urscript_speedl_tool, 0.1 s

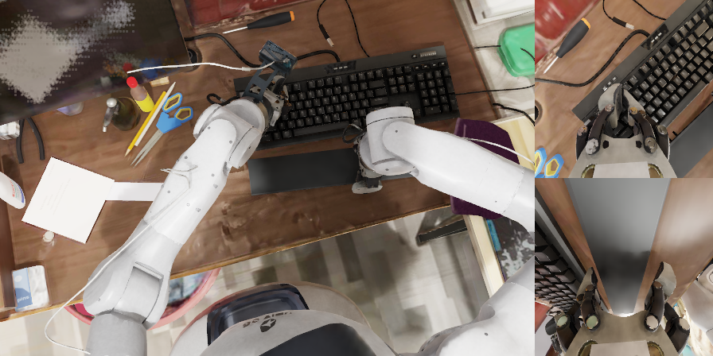R 199 1069 263, -1 100 8, 12 8 -99, 81. L 31 1026 419, 42 66 63, 83 0 -55, 0. Camera 1081, 0 98 22, 100 0 0

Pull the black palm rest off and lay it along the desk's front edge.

speedl(in_tool([-0.001, -0.005, -0.001, 0.00, 0.00, 0.00]), a=5) # right
rq_move(93) # right
speedl(in_tool([0.000, 0.000, 0.000, -0.03, 0.03, -0.03]), a=5) # left
rq_move(255) # left
